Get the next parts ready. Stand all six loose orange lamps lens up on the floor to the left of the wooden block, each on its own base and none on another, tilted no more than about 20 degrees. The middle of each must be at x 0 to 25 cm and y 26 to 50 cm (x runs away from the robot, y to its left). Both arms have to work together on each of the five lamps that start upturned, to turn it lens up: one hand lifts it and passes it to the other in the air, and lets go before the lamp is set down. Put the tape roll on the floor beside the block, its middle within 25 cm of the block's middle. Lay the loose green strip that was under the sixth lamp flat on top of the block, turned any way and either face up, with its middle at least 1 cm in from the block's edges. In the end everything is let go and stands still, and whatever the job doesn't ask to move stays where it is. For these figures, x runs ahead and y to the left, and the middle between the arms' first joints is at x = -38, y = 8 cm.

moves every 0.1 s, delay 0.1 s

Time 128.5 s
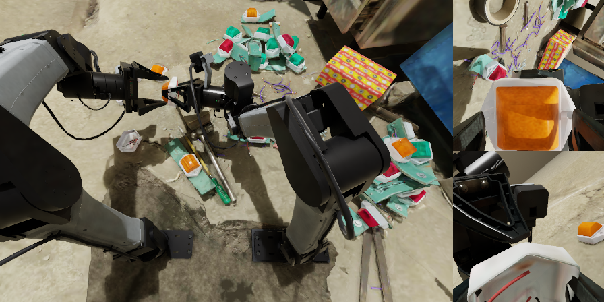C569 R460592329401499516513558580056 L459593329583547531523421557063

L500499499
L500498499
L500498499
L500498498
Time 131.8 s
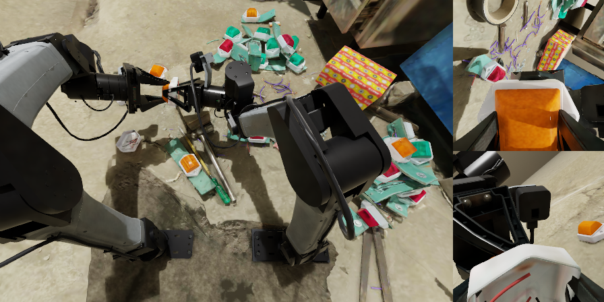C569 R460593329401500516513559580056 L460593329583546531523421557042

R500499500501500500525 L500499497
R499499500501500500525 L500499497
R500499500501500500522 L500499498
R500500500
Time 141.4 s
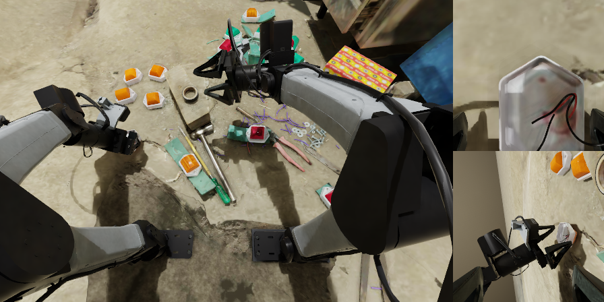C569 R482586331405527514526596493066 L417630310502594535597507477089

R504500497487502498500 L505516502497501498500
R504501497487502498500 L505512501497501499500
R504502497487502498500 L504509502
R505502497486503498500 L504509501498501499460
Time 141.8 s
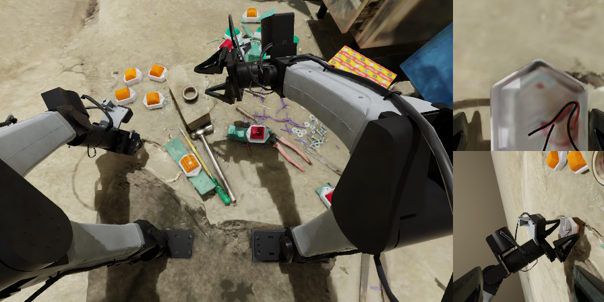C569 R482585330405529512527595484066 L417632311503594534597506476089

R505503497486503498500 L503508500498500499460
R504503497486503498500 L503508500498500499460
R504502497486503498500 L503508500497500499460
R504502497486503498500 L503508500497500499460
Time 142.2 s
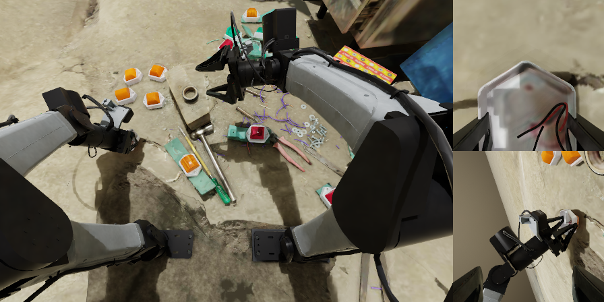C569 R483584330405531511527593475066 L417633311503594534597506476054

R505503497486503497500 L503508500497500499460
R505503497486503497500 L506505493494501497460
R504504497486503497500 L510503487491501495490
R504505497485503497500 L512491495496500493490
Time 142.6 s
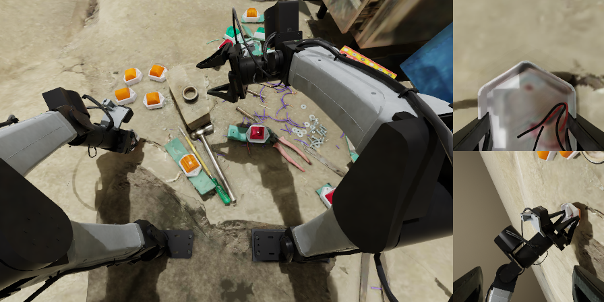C569 R484582329406533510527590465066 L418633311503594534597505477054

R504507497485503497500 L514479504501499491490
R505507498485503497495 L518472514507497487490
R505509498484503497495 L520466522512495484490
R505509498484502497500 L527467525515495480490
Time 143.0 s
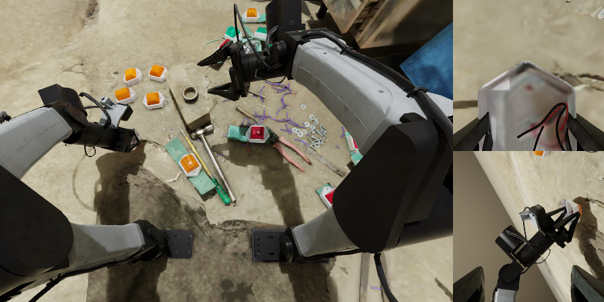C569 R485580328407535509528586457063 L421628311511593535598497478054

R504511498483502497500 L534469526517496478490
R504513498483502497500 L540471526517497476490
R503516497482503497500 L545472526517499475490
R503517498484502497500 L535481519512500481490
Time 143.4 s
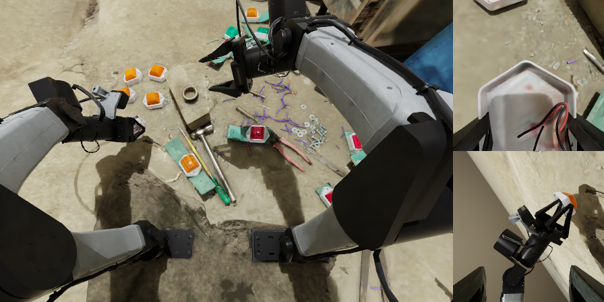C569 R486577327407536507528582449062 L430620317526583549596481482054

R503516499485502497500 L536481517511500480490
R503514500485502497500 L538480517511500479490
R503515500486502497500 L533482514510501483490
R503515500485502497500 L535479515511501481490
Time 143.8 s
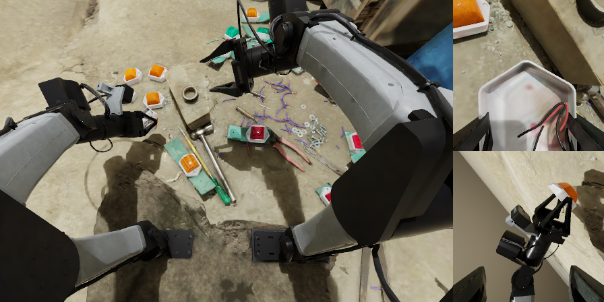C569 R487577327408538506528577442062 L440616321540572557591464481054

R503515499485503497500 L537476516512501480490
R503516500486502497500 L530479514510501484490
R503515499486502497500 L531475514510501482490
R503513500485502497500 L531472516511500481490
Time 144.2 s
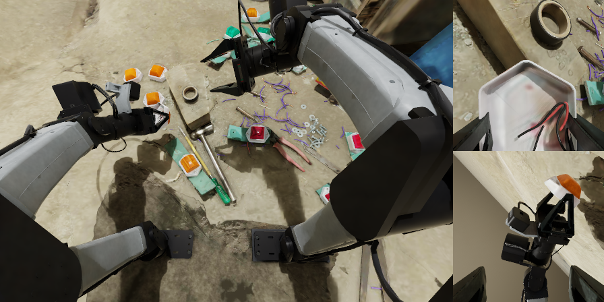C569 R487577326408539504528572437062 L450612323551560562584450478054

R504513499484503497500 L537469515512501478490
R504514499483503497500 L538465515514501476490
R504515498483503497500 L533459515515500475490
R503515499483502497500 L529454515516500475490
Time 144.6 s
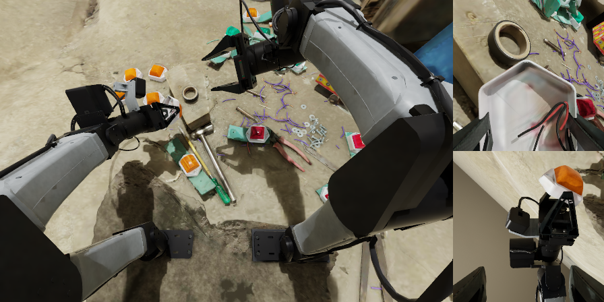C569 R488575326408540503527567431062 L461608325562543566572435475054

R503515499484502497500 L526448513516500475490
R503514500485502497500 L523446512517500476490
R502515499486502497500 L516455509514500482490
R502515500488502498500 L512457506513501484490
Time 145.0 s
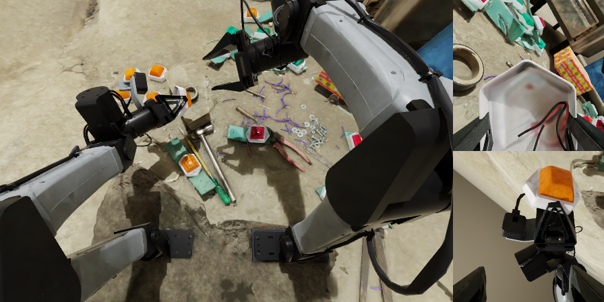C569 R488575326409541501527562427062 L468600327568524570557423471054

R501516500488501498500 L509462505511501485490
R501516501489501498500 L509468503510501485490
R501515502489501498500 L509474502508501487490
R501515502490501498500 L508478501507501489490
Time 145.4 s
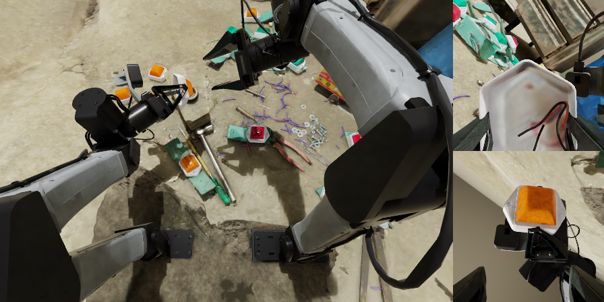C569 R488575326409541500527559424062 L471589328570505571543417464054

R501515502491501498500 L507479501507501491490
R501515502492501498500 L506482501507501492490
R500516502492501498500 L505485501506501492490
R500515502492501498500 L504488501505500494490
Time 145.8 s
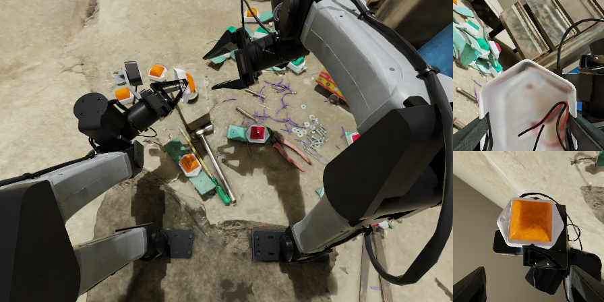C569 R488574326409542500526558423062 L473584328572496570534415460054

R499516502492500498500 L505491501504500496490
R498516502492500498500 L506494502504500497490
R498516501492500498500 L505497502503500498490
R499517500492500498500 L503499503
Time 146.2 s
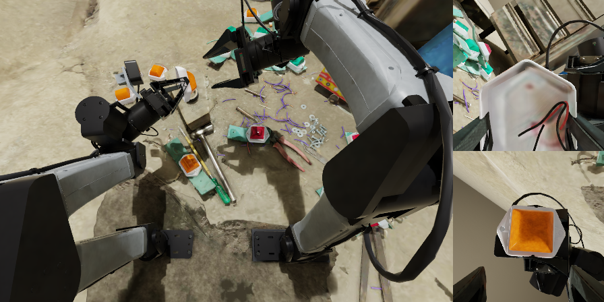C569 R488574326409542500526558423062 L474582327573491568530414458054

R499516500492500498500 L501499504
R499516501492500498500 L501499504
R499516501493500498500 L500499504
R499516501493500498500 L500500504
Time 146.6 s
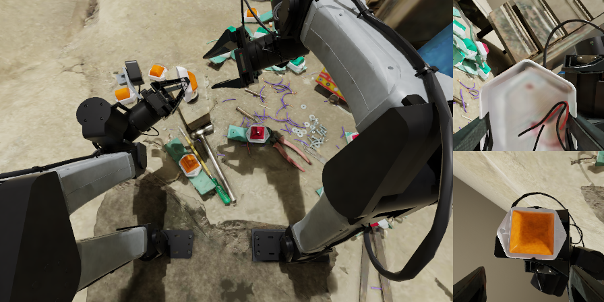C569 R488574326409542500526557422062 L475582327573491568529414457054

R499517500493500498500 L500500505
R500517500493500498500 L500500505
R500517501493500498500 L500500505
R499517500493500498500 L500500504
R499516500493500498500 L500500504
R499516500493500498500 L500499504
R499516500493500498500 L500499504
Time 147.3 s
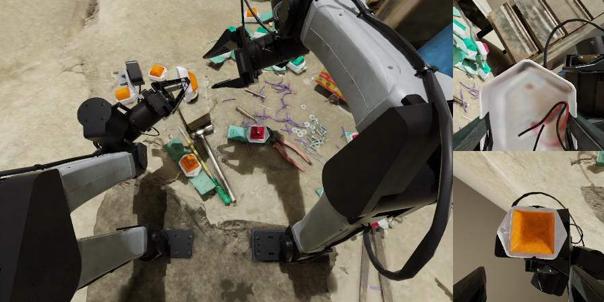C569 R488574326409542500526557422062 L475582327573491568529414457054

R499516500493500498500 L500499504
R500516500493500498500 L500499504
R500515501493500499500 L500499504
R500511500495500499500 L500499504
